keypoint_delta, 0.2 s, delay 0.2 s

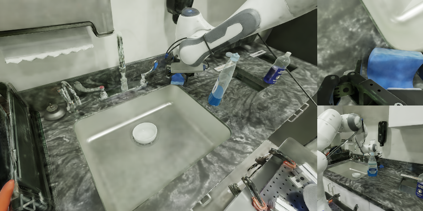R 143 483 681, 6 99 16, -100 6 -2, 85. Camera 492, 5 70 71, 100 -8 0

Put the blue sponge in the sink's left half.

R502492504434505502555496503
